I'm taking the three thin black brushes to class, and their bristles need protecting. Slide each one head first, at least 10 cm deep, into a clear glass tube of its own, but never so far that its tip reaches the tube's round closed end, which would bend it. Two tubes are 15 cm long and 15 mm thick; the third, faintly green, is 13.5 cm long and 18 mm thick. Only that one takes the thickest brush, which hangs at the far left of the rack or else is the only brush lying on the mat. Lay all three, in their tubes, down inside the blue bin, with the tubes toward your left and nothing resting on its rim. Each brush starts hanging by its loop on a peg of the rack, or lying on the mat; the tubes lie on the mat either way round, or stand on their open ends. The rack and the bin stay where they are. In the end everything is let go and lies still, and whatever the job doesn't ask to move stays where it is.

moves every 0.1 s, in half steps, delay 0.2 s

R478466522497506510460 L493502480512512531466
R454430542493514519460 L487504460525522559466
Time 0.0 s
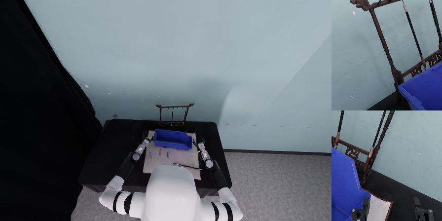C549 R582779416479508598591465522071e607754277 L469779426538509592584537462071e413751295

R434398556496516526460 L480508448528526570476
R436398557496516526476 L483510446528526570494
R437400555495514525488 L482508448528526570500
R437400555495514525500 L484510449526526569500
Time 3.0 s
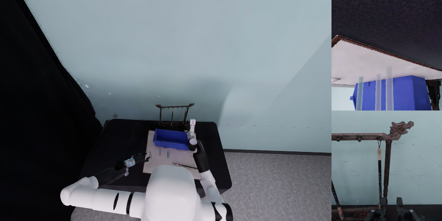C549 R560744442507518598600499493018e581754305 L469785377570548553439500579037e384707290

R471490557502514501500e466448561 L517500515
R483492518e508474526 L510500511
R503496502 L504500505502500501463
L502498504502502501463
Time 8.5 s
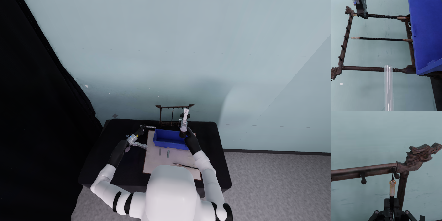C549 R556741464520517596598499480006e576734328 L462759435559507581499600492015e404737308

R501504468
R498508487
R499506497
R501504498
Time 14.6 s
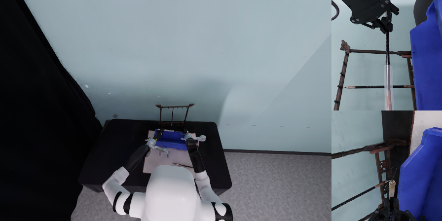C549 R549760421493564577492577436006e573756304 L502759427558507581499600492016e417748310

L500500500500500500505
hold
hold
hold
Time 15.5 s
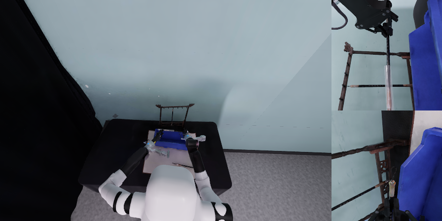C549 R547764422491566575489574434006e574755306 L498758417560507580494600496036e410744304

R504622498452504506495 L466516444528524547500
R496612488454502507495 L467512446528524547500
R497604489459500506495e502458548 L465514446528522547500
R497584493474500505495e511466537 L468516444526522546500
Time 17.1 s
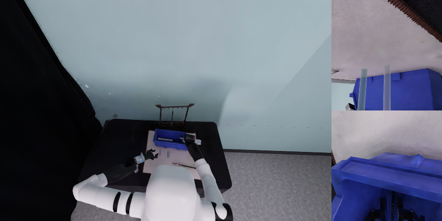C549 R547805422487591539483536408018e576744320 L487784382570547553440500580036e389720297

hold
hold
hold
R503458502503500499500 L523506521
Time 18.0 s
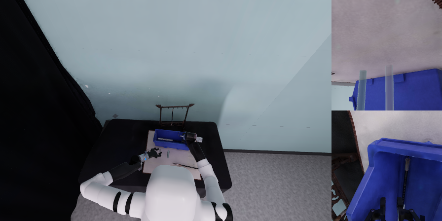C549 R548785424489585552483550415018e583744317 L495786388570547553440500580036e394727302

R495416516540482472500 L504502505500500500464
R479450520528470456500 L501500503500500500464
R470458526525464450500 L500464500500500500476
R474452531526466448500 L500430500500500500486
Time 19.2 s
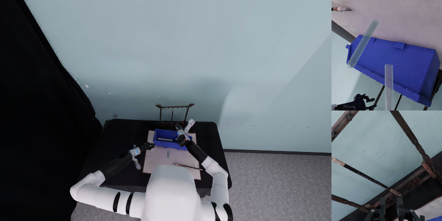C549 R535751442493538592580557482018e594732323 L477763396576529559436554555014e388716296

R479474546525470450500 L435482561472476458490
R479474546525470450500 L443486568471478455490
R477474547525468450500 L452492576473478456490
R477472547525470450500 L455494580473476456490
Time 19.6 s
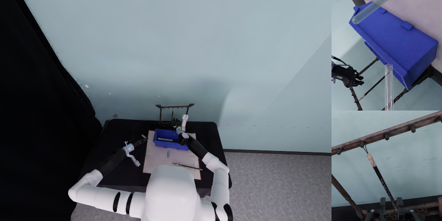C549 R530746450482524595596525512018e594725327 L464759408572518566451582530014e388718296

R490482529515484472500 L459498580472476453490
R498494511502496492500 L460500583474476454490
L461502584474476454490
L461500584472476453490
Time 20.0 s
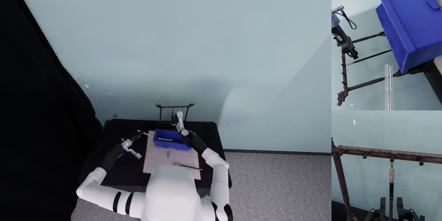C549 R527743456473518595596502527018e592720331 L455759424565511575478598504014e394727301

L479496550486486473490
L494490518500496493490
L501494503
L499494502
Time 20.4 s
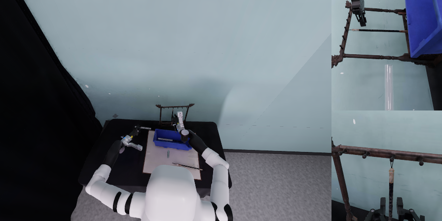C549 R527743456473518595596502527018e592719331 L450760434558508581498600491014e399732306

L499494502
L499494502
L500496500
hold
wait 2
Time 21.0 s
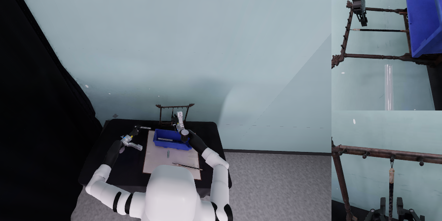C549 R527743456473518595596502527018e590719332 L450759434558507581499600492014e400732306

hold
R494502522
R490504543501500498500
R489502542
R492500533
R496500519
R498498511
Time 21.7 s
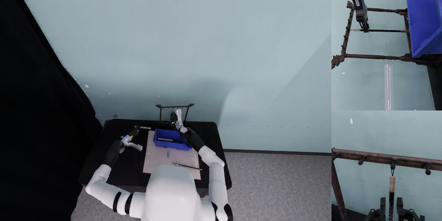C549 R525744463473519595596501527018e585718334 L450759434558507581499600492014e400732306

R500498504501500498482
R499498502503500499482
R500498500502500501490
R500500500500500500494
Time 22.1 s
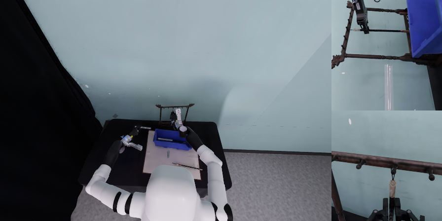C549 R524744465473518595596500527007e582718335 L450759434558507581499600492015e400732306

R500502500500500500494
R500502500500500500494
R500494500
R500488500
R501488498
R504490498
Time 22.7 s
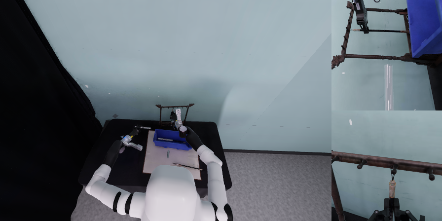C549 R524743465473518595596500527007e582718335 L450759434558507581499600492015e400732306

R504496489
R504498481
R503500464
R504502451
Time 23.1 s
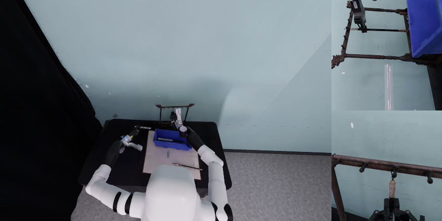C549 R524742463473518595596500527007e585718334 L450759434558507581499600492015e400732306

R502502469
R502504489
hold
hold
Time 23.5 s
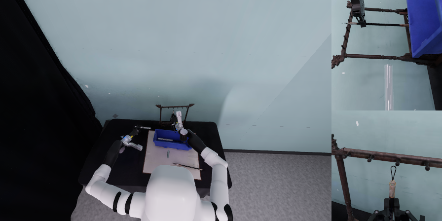C549 R525742457473518595596500527007e591719331 L450759434558507581499600492015e400732306

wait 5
R516476489496512526494
R533452476492522549494
R539440470491524558494
R540440468491526558494
R542462457493526559494
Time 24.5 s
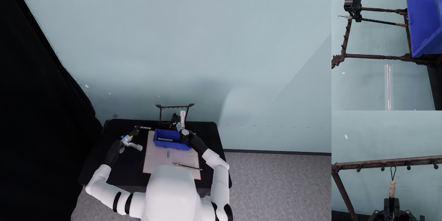C549 R530735453481517597595528514007e594723328 L450759434558507581499600492015e400732306

R541482447493524559494
R537522445488524556494
R532540447483524555494e495564457
R524560449475524553494e487560464 L519500500
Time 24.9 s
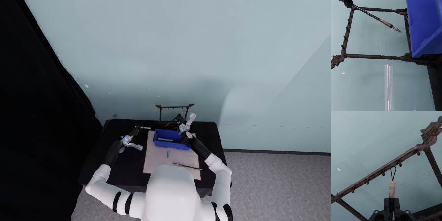C549 R538730445492517598579561496007e598729323 L450759434558507581499600492015e400732306

R519564453469524551494 L537500497
R515562455467522550494 L551502493
R516558458469522551494 L552504491
R516562458469522551494 L552504491
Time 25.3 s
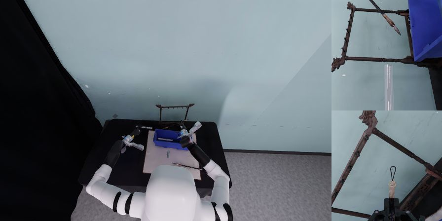C549 R544743433500537593544583467007e596740316 L455758434558507581499600492015e400733306

R516562458469522551494 L552504491
R516562458467522550494 L552504491
R517562459467524550494 L552504491
R511536478483514529494 L532504493
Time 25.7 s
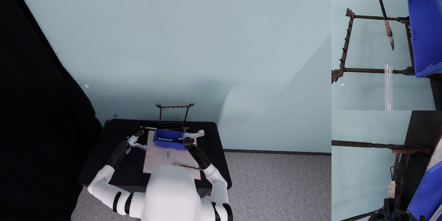C549 R547757425496558582505582442007e594746311 L465759432558507581499600492015e402735306

R503510495496504507494 L514504497
hold
hold
hold
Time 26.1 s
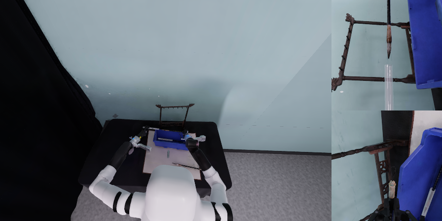C549 R549761422493563577492577436007e592748308 L469759432558507581499600492015e403736306

hold
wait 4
L507496497
L513494494501498503490
L536496491
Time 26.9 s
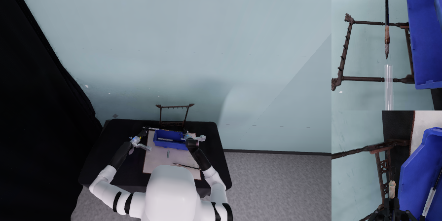C549 R549761422493563577491577436007e592748309 L469759432558507581499600492015e403737307

L550500490
L567500489
L574496489
L582496488
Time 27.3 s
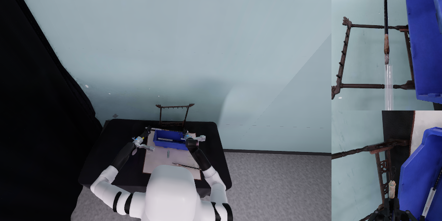C549 R549761422493563577491577436007e592748309 L476759431557508582497600492015e405738307

L587496487
L584496488
L580496487
L559496491
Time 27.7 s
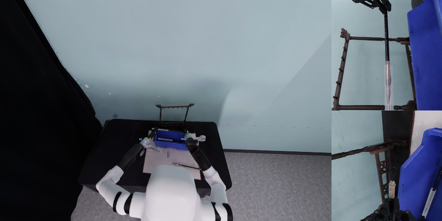C549 R549761422494563577491577436007e592748309 L493759428557508582497600492015e411743310

L541496494
L520496498
L508496498
hold
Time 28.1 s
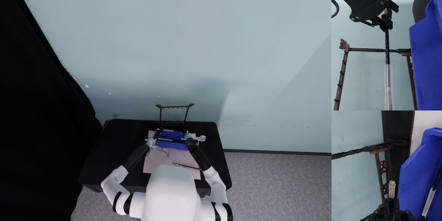C549 R549761422493563577491577436007e592748309 L502759427557508581498600492015e415745311

hold
L503498499500500500523
L501498498500500500522
L501498498501500498519
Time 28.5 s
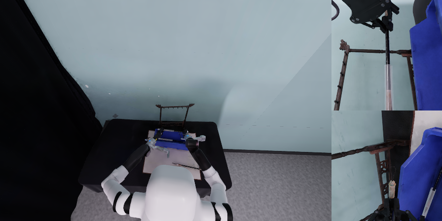C549 R549761422493563577491577436007e592748309 L502759427557508582498600492017e416745311

L500500500500500500505
hold
hold
hold
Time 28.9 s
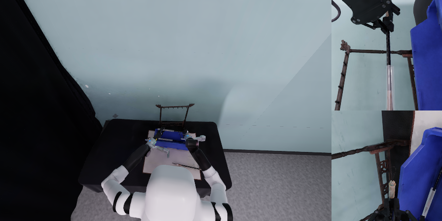C549 R549761422493563577491577436007e592748309 L502759427557508582498600492036e416745311

L483498469
L466498436
R501550505484500507494 L473506424512510519500
R502600513468500511494 L491510429523520539500
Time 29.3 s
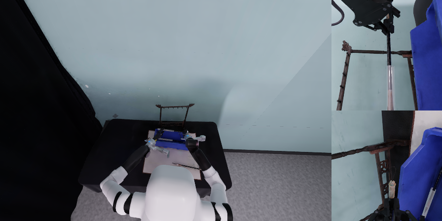C549 R549761422493563577491577436007e592748309 L501758423557507582498600492036e413744309

R505624503453502509494 L498512433526524546500
R499622490447500508494 L498512433528524547500
R497610486442500507494 L498514433528524547500
R497604482437500509494 L501514433526524546500
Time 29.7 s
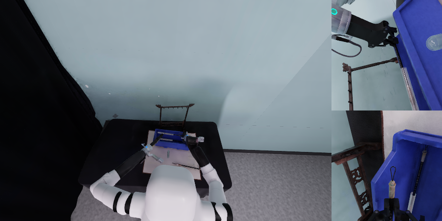C549 R548781422488580559488557419007e587746313 L498759409565510575472595511036e402737303

R498578492459500506494 L503518437529524545500
R500558500481502500494 L504522439529524545500
R499544497493502500494 L506532443526522546500
R499530497 L508534447526522546500
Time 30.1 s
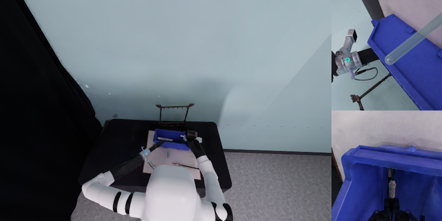C549 R547801419484595527486525404007e579739324 L499763394573520565444572541036e395728301

R499518497500500500514 L513542452526524546500
R500510496497500501513 L516546458529524545500
R500504496497500501510 L517550464527524544500
L518552466526522546500
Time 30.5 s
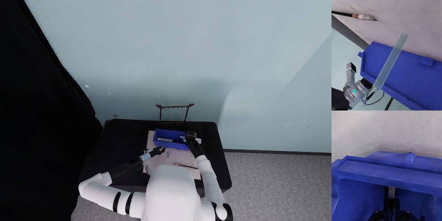C549 R547805419484595527486525404016e577738324 L501772385574533558433539564036e393725301

L520550470527522544500
L524550468526524541500
L514528480514512523500
L508506491
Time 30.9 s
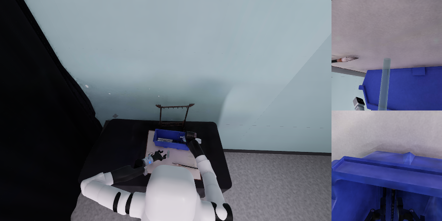C549 R547805419483595526486524404018e577738325 L505783378570546554438502579036e394725303

hold
hold
hold
R502460501505500499500 L526508518
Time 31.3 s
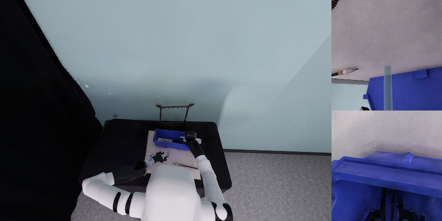C549 R547805419483595526486524404018e578739324 L505784377570547554439500579036e396728305

R502418504508500498500 L549514539
R504396516535500495500 L546508537
R507394523559500491500 L530502525
R506396510561500492500 L515504514
R503392507556500492500 L508502510
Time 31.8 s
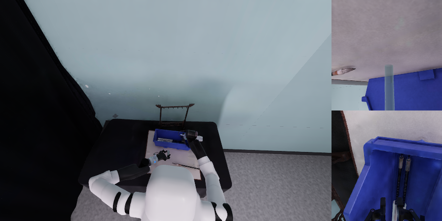C549 R548785423487587548486547413018e584742319 L513786383570547554439500579036e401732309

R505440503545476471500 L502502504500500500464
R506496494534454448500e561492471 L501500503500500500464
R513524487527450439500e570484469 L499466502500500500476
R517520487529448440500 L499430502500500500483
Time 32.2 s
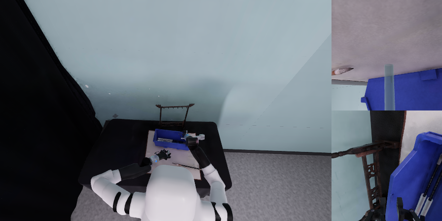C549 R549771424491567574511574434018e594746309 L514786384570547554439500579018e402732310

R518518481528446442500 L469416517491490480483
R523520474526446441500 L439428524477482461483
R523518465525444443500 L417444530472476458490
R525518459524442444500 L414446530472474458490
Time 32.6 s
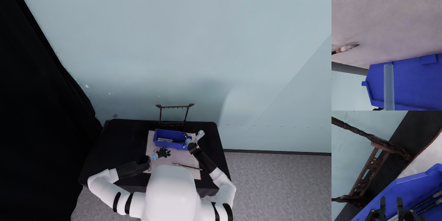C549 R552773422487553584563569466018e609741303 L510772385574541553436517575018e398728308

R529520447520440447500 L418450535474476459490
R530520439517440447500 L417456541474476459490
R532520426513438447500 L418466556472476458490
R532524415507436449500 L420476564472476458490
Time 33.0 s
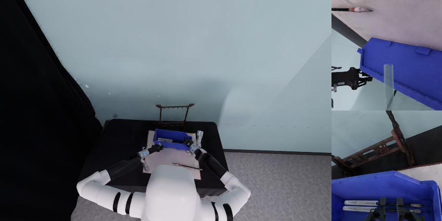C549 R555775414471547583589545505018e621732295 L496763391576530558436549559018e391721301

R536528405502434450500 L426486572472474458490
R539534395499434451500 L430492575472476458490
R545538389492434451500 L438498580473476456490
R548544384485436451500 L441502583473476456490
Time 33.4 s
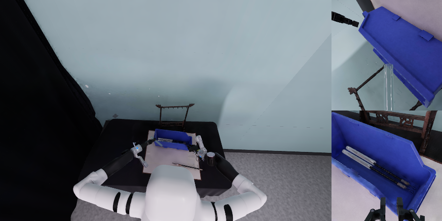C549 R561781393451559564582506557018e632717286 L480758405573518566452582531018e391721300

R555538388480440451500 L444504583471476455490
R557538389474440450500 L441500586473476456490
R544526403469444451500 L444500585473476456490
R532516412466446452500 L444500585474476454490
